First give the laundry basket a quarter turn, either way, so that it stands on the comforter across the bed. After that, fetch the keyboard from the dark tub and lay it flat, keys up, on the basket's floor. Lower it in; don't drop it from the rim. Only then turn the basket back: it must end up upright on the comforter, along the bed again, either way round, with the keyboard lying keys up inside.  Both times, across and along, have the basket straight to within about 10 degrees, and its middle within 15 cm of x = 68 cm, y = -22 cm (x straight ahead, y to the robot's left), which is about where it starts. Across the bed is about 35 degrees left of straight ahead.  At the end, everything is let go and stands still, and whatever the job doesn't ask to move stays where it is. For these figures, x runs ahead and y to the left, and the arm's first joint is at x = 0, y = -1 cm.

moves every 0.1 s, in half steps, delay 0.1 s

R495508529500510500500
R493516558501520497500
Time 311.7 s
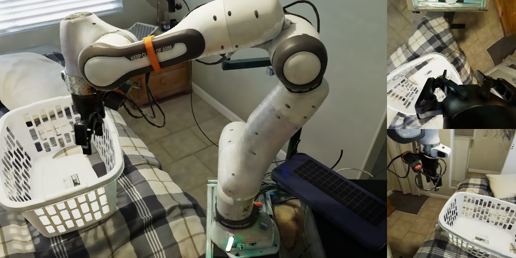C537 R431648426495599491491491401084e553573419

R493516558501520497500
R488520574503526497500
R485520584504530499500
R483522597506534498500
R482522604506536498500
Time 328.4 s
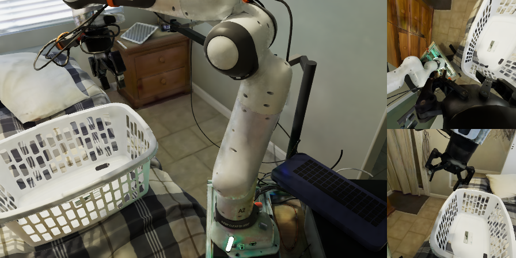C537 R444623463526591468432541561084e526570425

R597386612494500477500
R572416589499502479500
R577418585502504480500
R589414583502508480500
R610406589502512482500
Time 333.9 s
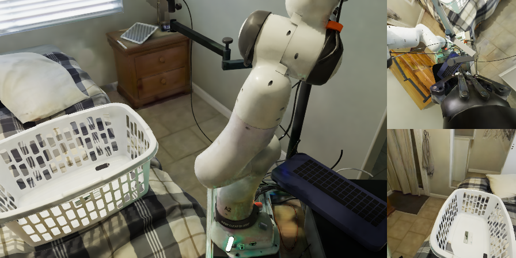C537 R593598484478592467527538589000e550572418

R563554450488518496500
R564558448488516496500
R569564442488516496500
R562554446490514495500
R560556443490514497500
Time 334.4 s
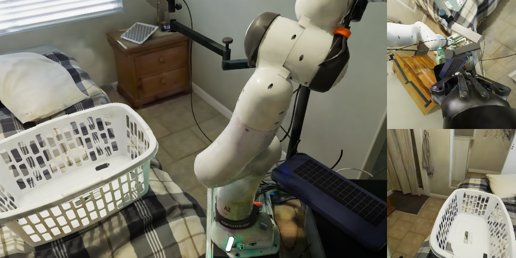C537 R601610477472589465532543585000e553572414

R560560441490514497500
R564566435490514497500
R556554442490512495500
R553558439492512496500
R552560437492512496500
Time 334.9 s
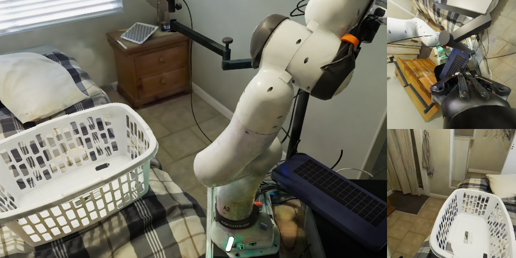C537 R608621470466587465535546582000e555573410

R554568430492512496500
R550556438494512496500
R547558435497512497500
R546560431501514496500
R545568423501516496500
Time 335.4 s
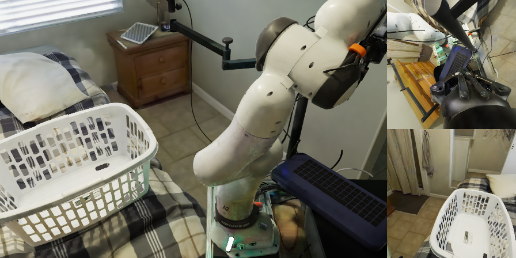C537 R613633462460586467537548580000e556575405

R539556431501514496500
R534558429506518494500
R533560425512520492500
R530566417516524490500
R524548430511520490500
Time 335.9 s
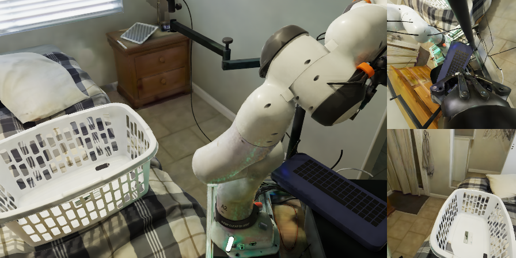C537 R616644453456587477543543579000e556577395

R513548430517524488500
R508550427522530484500
R507542436517528483500
R498544429521532482500
R491546427527536480500
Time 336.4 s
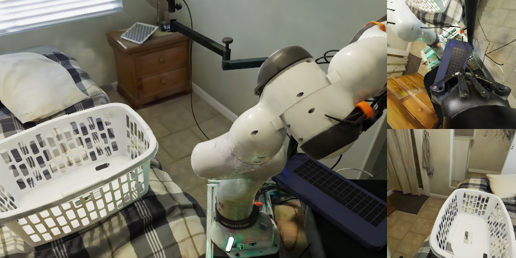C537 R616654443456590496553530579000e549583378

R480550420530542477500
R470552415534544475500
R458550417534544475500
R449548422534542475500
R457538439527534480500
